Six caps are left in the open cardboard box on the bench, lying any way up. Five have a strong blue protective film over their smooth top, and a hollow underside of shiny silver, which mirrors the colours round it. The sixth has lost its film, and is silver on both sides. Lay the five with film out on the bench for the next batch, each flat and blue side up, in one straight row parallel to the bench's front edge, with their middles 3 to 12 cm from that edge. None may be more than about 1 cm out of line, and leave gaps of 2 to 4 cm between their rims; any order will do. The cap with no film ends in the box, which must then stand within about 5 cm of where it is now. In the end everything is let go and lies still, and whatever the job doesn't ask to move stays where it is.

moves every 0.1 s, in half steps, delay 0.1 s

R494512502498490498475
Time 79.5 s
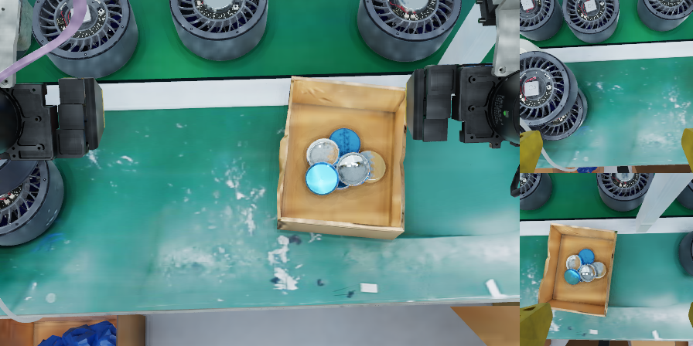C572 R550628314498587549600500504094 L445627311499586550600500502095

R490524501498478498475
R480548503494458496486
R470560504494440494500
R463564508496428494500
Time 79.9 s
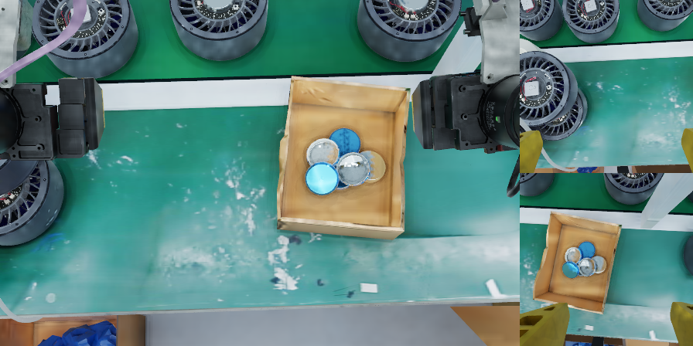C572 R548634314495590544599498515070 L445627311499586550600500502095

R461562509500422494500
R459564511500420494500
R459566511498418494500
R457570511498418494500
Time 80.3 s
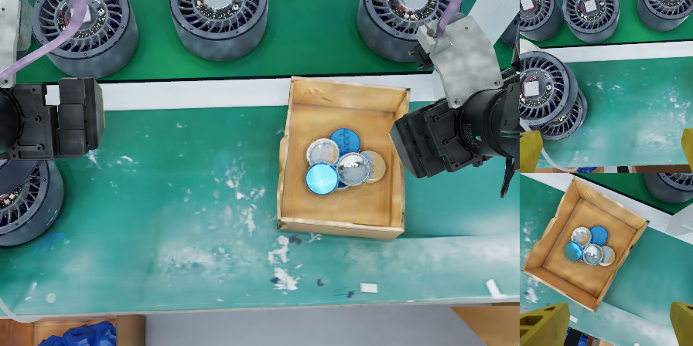C572 R545645314485592536588496547069 L445627311499586550600500502095

R455572511496416494500
R455572507496416496500
R455572507496416496500
R458572503496418498500
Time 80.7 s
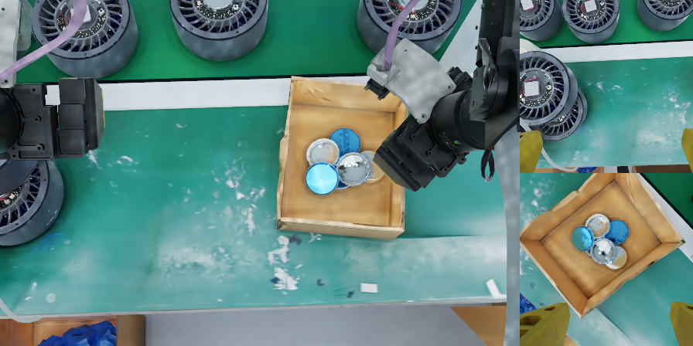C572 R540657316477594524564496577069 L445627311499586550600500502095

R456574501494418498500
R458572499494420498500
R458572497492420497500
R464562496492430497500
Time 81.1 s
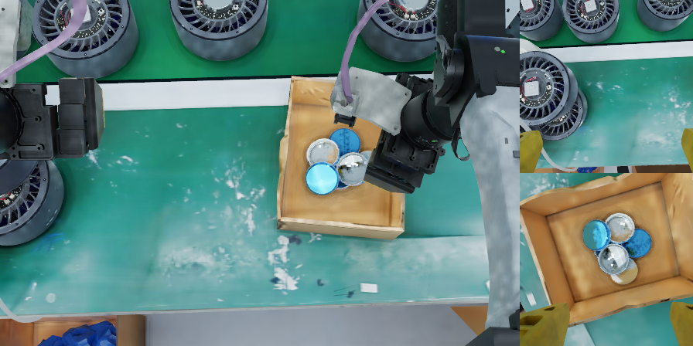C572 R535669318474596511529497596069 L445627311499586550600500502095

R470554492492438497500
R479540491494454498500
R487530487494466498500
R493518486494478500500
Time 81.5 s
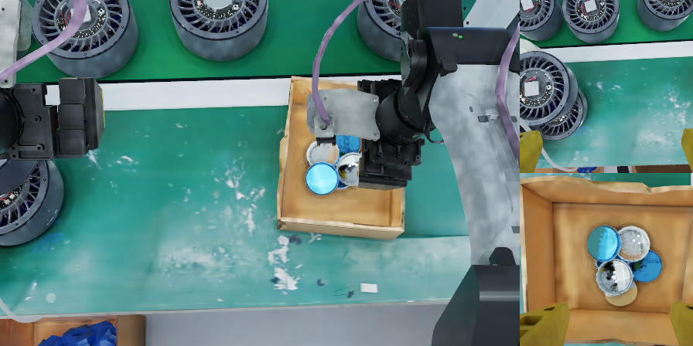C572 R531676319474597503502498600069 L445627311499586550600500502095

R495512484492488499500
R495510482492492499500
R495510482490494501500
R495510482490496501500
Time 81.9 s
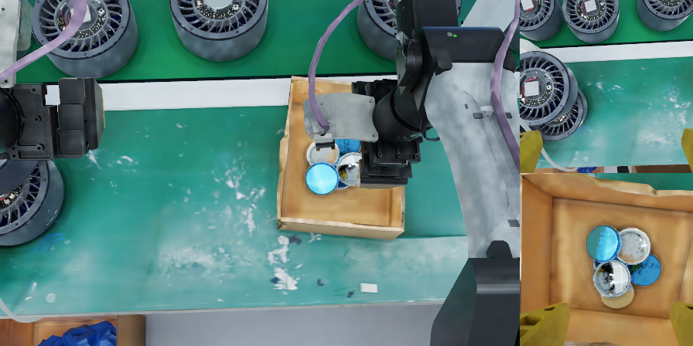C572 R530677320475597502496497600069 L445627311499586550600500502095

R495510482490496501500
R495508482490498501500
R495508482490498501500
R495508482490498501500
R495508482490498501500
R495508482490498501500
R495508482492498501500
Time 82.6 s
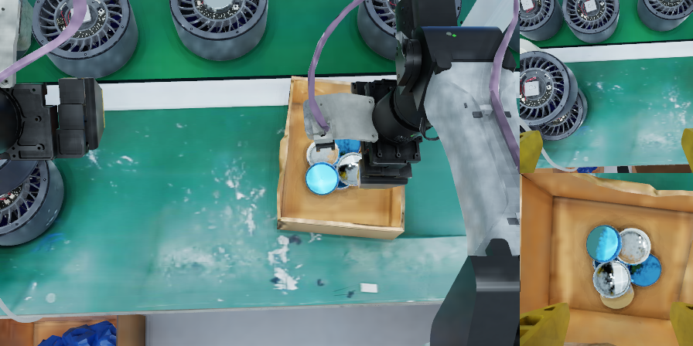C572 R530678320475597502495497600069 L445627311499586550600500502095

R495506482492498501500
R497502486494498502500
R497498490
R499498492
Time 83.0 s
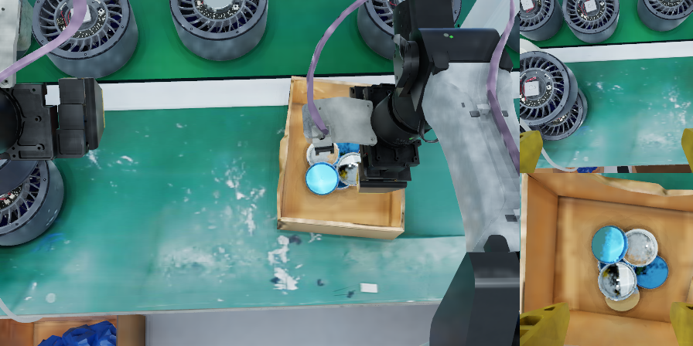C572 R530679318475597500495499600069 L445627311499586550600500502095

R499498492
R497498492
R497498492
R497498492
R498498494
R497498492
R498498494
R498498496
R498498496
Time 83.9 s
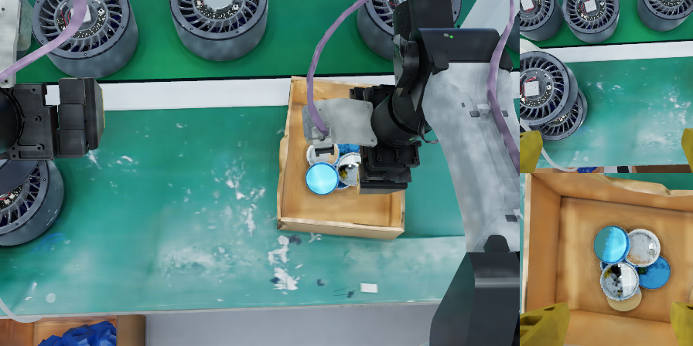C572 R530679318475597499494500600069 L445627311499586550600500502095

R502506498503498492500
R506514500505496484500
R516534505514494467500
R525546516523492455500
R527560520523496461500
R524564528524500474500
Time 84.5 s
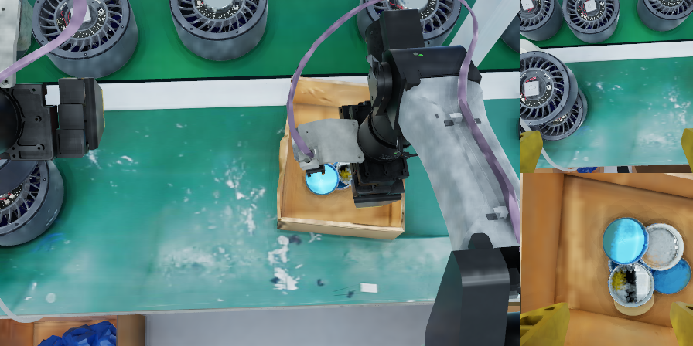C572 R530686315488599497487501599069 L445627311499586550600500502095

R520560533521504485500
R512556531519506491500
R506540530514504495500
R504528526512504497500
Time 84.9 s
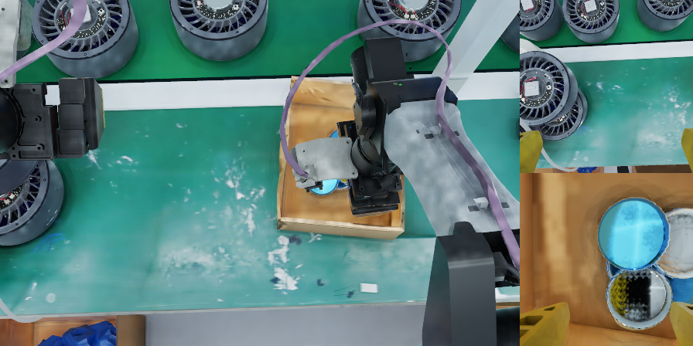C572 R533697316496600502487497599069 L445627311499586550600500502095

R502512524510504499500
R503506518508504499500
R503502514506504498500
R503502508504504498500
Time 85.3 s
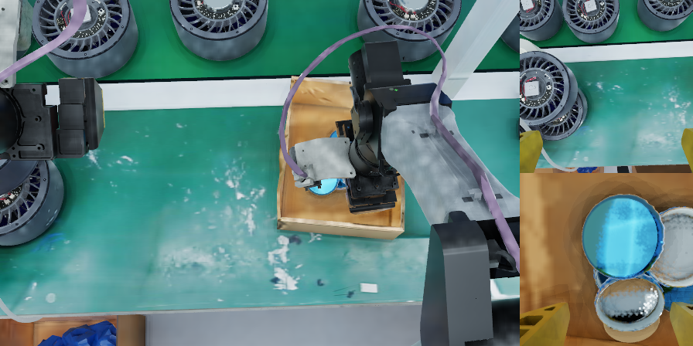C572 R533699318496600505487494599069 L445627311499586550600500502095

R504502506
R504502506
R504502506
R504500506
R504502506
R504502506
R504502506
R504500506
R504500506
R504500504
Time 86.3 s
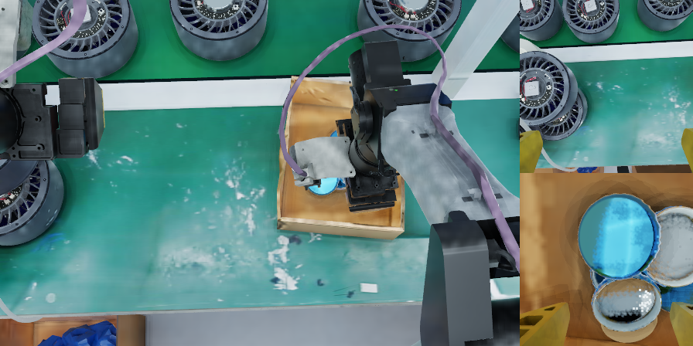C572 R533699318496600506487493599069 L445627311499586550600500502095

R504500504
R504500504
R502502504
R502500504
R502500504
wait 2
R502502502502500500463 L506504502498498494476
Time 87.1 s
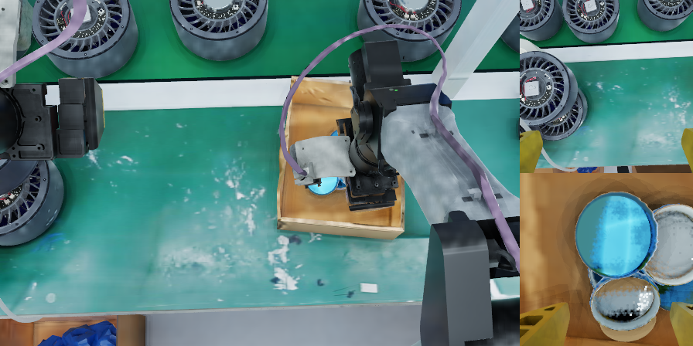C572 R533699318497600507488493599069 L445627311499586550600500502095

R502502502502500500463 L512508503499496490476
R502500502502500500480 L522516507495492478486
L531524510494488468500
L539528513493486461500
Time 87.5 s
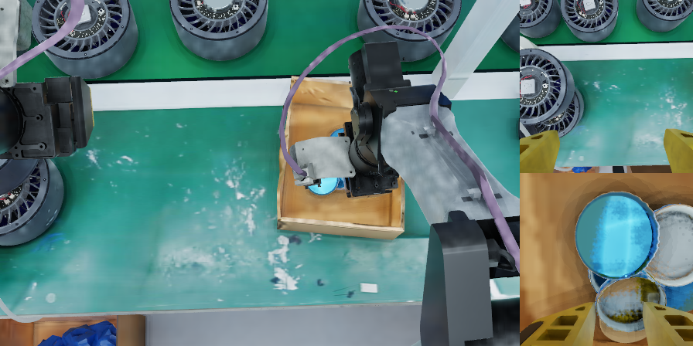C572 R533699318497600507488493599032 L445628311501587550600496505071

R502500502 L543528513493486459500
R506494504 L545524513493486457500
R510490505 L547522513493486457500
R510458505 L547520511491484457500
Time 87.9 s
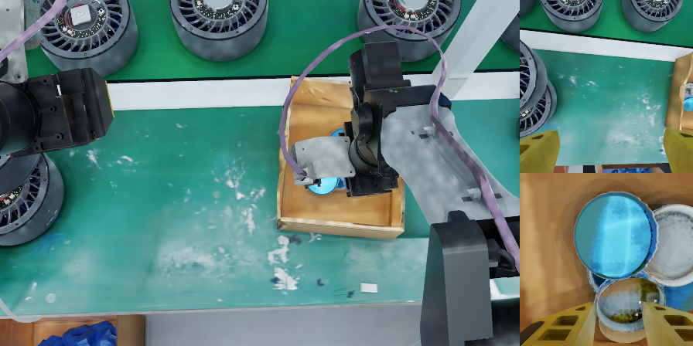C572 R533699318497600507488493599032 L450633313512588547597480513071

R508426505 L547520511489484457500
R505378508502504500500 L547520509489484457500
R501342508506506502500 L546520509487486457500
R489366513509524515500 L546518507487486457500
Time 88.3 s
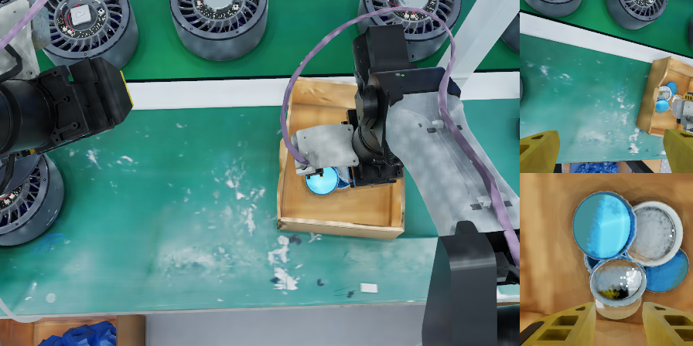C572 R533690321497600508488492599032 L455636314524586544591464522071

R477410513510542527500 L546516507485486457500
R467464514509556539500 L546514503485484457500
R460486527513564545500 L548514503483484457500
R455488539519566549500 L548512501483486457500
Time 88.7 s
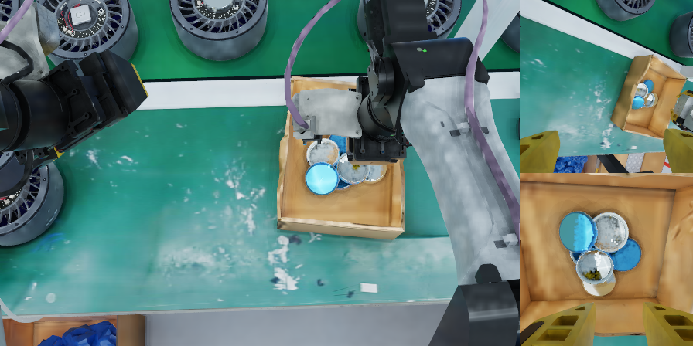C572 R530678324490598515507486599032 L460639315536584541581450532071

R450482553522568554500 L546512501481486459500
R448472559524566558500 L544510499479486458500
R448464563524564562500 L544510499479486458500
R448458563522562566500 L544508497477486458500
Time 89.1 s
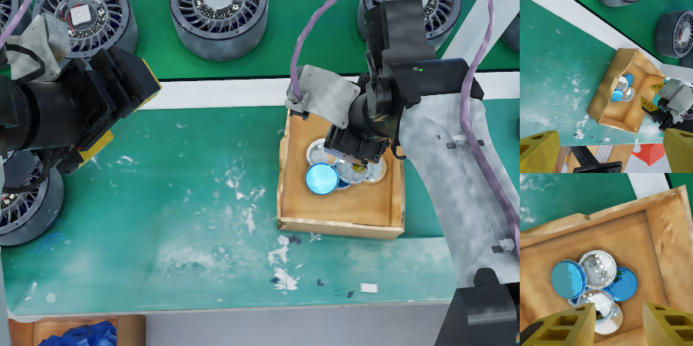C572 R524680328476594525540487591032 L465641316547580538568440542071

R448452563522560568500 L544508497477486458500
R448444559519558571500 L542506497477486458500
R446438555517554575500 L542506495475488458500
R447430551515550577500 L540504495475488460500
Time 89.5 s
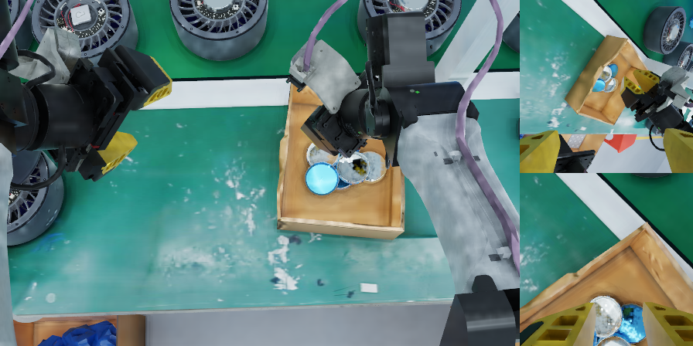C572 R518680332461584537568499574032 L470642316557575534554435553071

R447424547513546579500 L540502495473488460500
R449418541509540581500 L541502493473488460500
R450412535507536583500 L539500491471488460500
R450406525504530584500 L539500491471488460500
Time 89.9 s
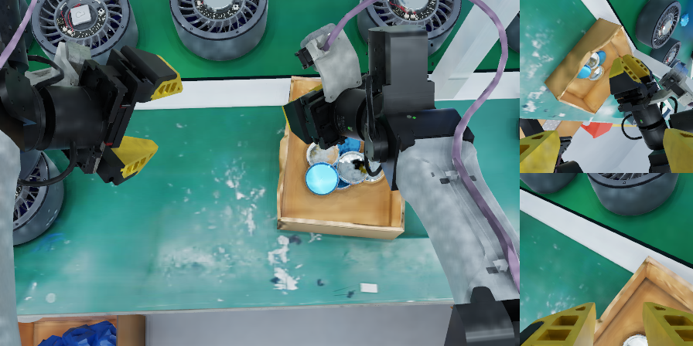C572 R511677336446569548580525555032 L474643316566569531540434564071

R451402517502526586500 L537498490469490460500
R453396507498518586500 L537498490469490460500
R454392501496514588500 L537498490467490460500
R457390487492506586500 L535496488467490460500
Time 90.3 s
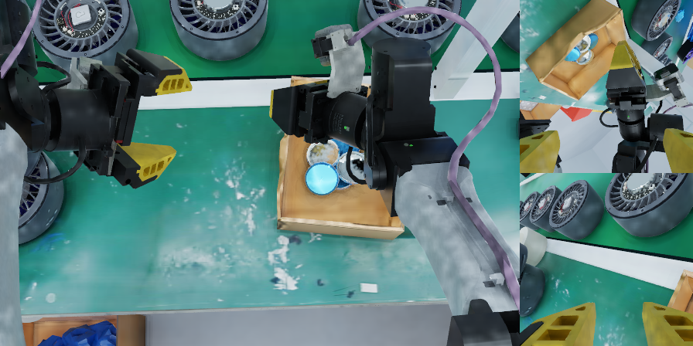C572 R505671335432551553572558538032 L478644315574562527526437573071

R460390475490500584500 L535494488467490460500
R462388463487492581500 L533492488467490460500
R465388454485488579500 L533492488465492460500
R468394438479480575500 L537494490465492460500
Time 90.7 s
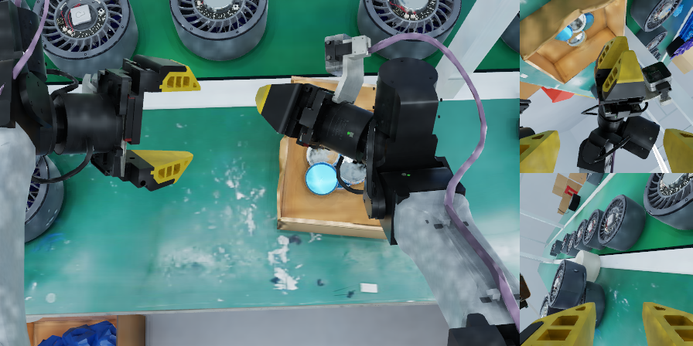C572 R499664331419529550546586524032 L481645315581553524512444582071

R471398426477476569500 L541496491464492462500
R477406426480472559500 L547500493468494466500
R480412433487474549500 L548498497476494472500
R487424449496478536500 L544496501485496479500
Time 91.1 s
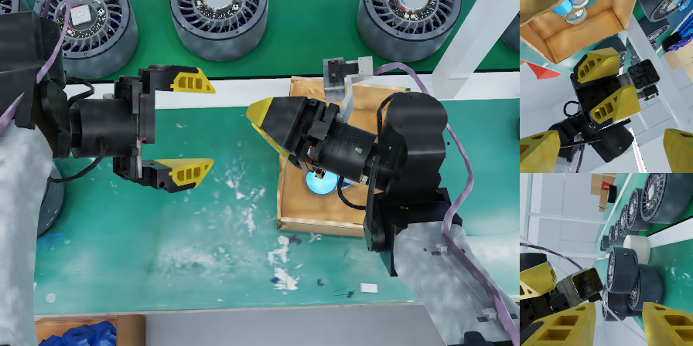C572 R495657321409511540514599507032 L486647315587546520502456590071

R491434459502482526500 L538492501491496485500
R496442474509488517500 L528486502497498488500
R497452482513492511500 L520484499497498490500
R499460488516496505500 L512486497497500490500
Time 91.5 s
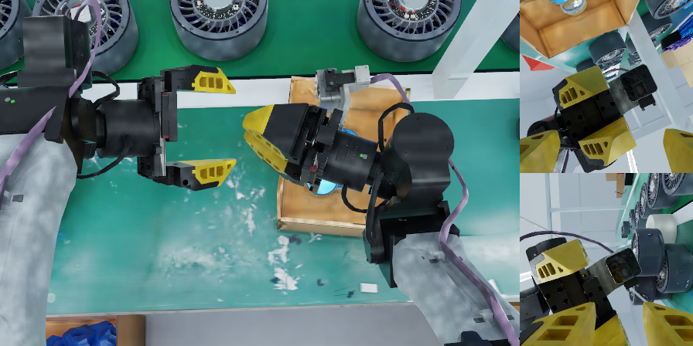C572 R494652316406502534502600498032 L491648316588543520499459591070

R501466490518498503500 L511486491497500492500
R501468492518498503500 L509488489497502492500
R501470492518498503500 L509488487497502492500
R501472492518498501500 L509488485497502492500
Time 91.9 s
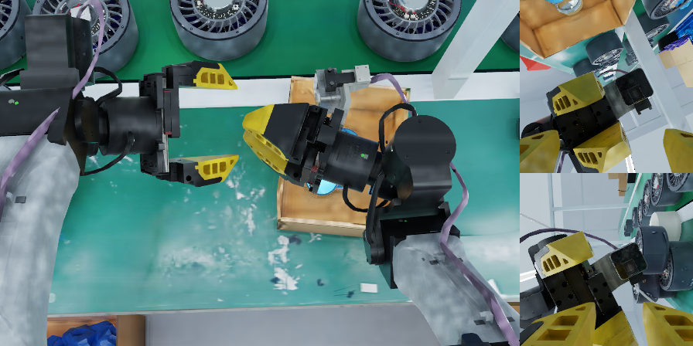C572 R494651316406501533500600498032 L491648317588543521498459591070

R500474494518498501500 L509488485495502492500
R500474494518498501500 L509488485495504492500
R500474494518498501500 L509486485496504494500
R500474494518498501500 L509486485496504494500
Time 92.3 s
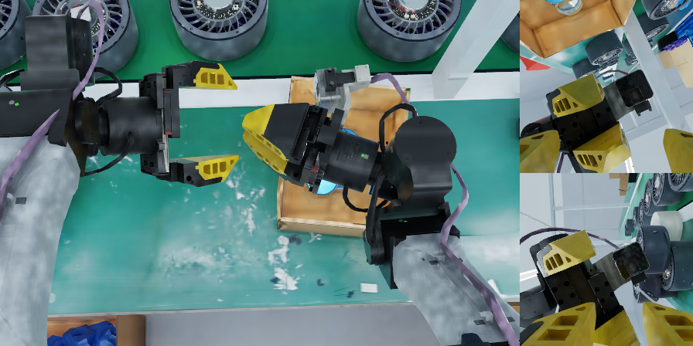C572 R494651316406500533500600498032 L491648317588542521498459591070

R500474494518500501500 L509486487497504492500
R500474494516500501500 L507486486497504492500
R500476496516500501500 L507486486496504494500
R500478496514500501500 L507486486496504494500
R500480496514500501500 L507486486497504492500
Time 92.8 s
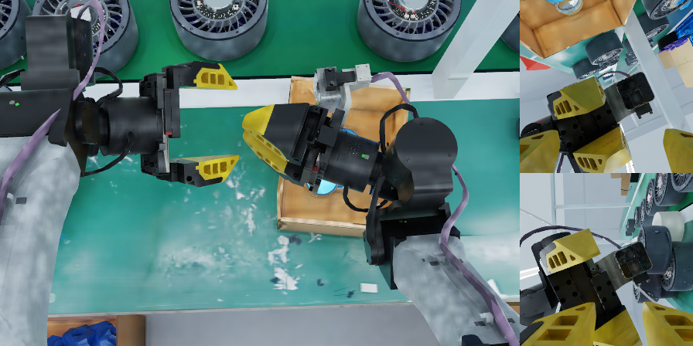C572 R494650315406500533500600500032 L491648317588542521498459591070

R500480496512500501500 L507486488499504492500
R500482496512500501500 L507486488499504492500
R500482496512500501500 L507486488499504492500
R500482496512500501500 L507486486496504494500
R500482496512500501500 L507486486496504494500
R500482496512500501500 L507488488498502494500
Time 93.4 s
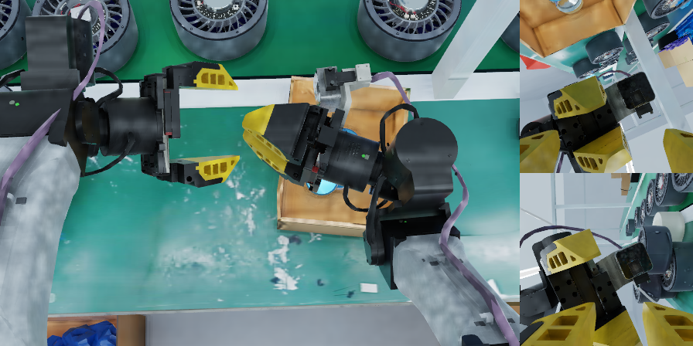C572 R494650315406499533500600501032 L492648316588542521498460592070

R500482496510500501500 L507488490498502494500
R500486498508500501500 L507488490500502494500
R500492498 L507488490498502494500
L507488490
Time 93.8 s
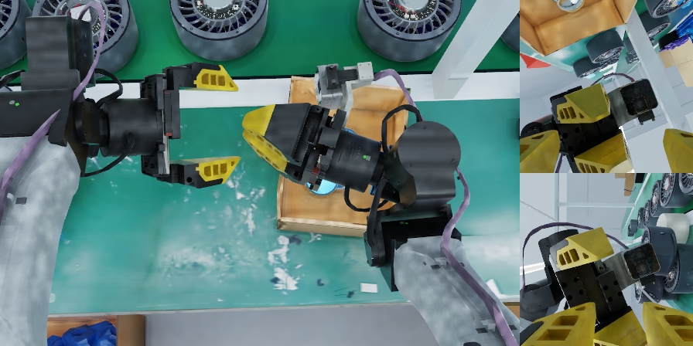C572 R494648315406498533499600505032 L492648316589542521498460592070

L507490488
L505490490
R526500506504500498537 L505490490
R549502509504502496537 L505490490
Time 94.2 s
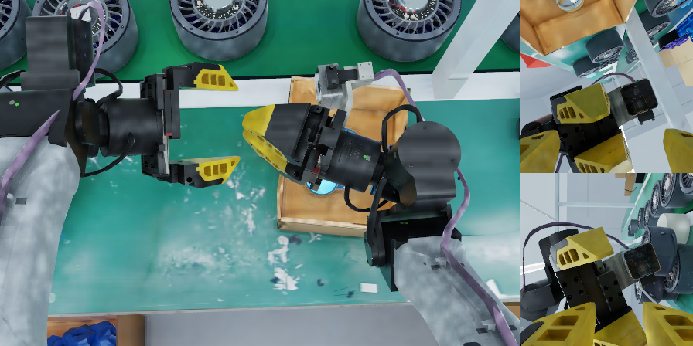C572 R494648315405498532499600505041 L492648316589542521498460592070

R555516542517512479520 L505490490
R546530569531520462500 L505490490
R530542588538524446500 L505492490
R532556596540528439500 L505492492
